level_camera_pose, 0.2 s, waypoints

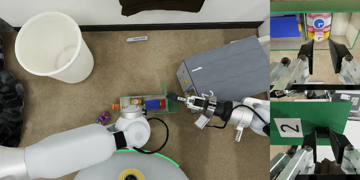R 80 619 93, -95 14 28, -14 -99 -1, 22. L -55 770 77, -3 95 32, -100 -2 -3, 27. Camera 860, -7 98 19, 100 7 0
R520655273405514528486401499022 L486692269497595532400498497027

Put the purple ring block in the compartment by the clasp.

R520655273405514528486401499009 L477688267500595533402493519028
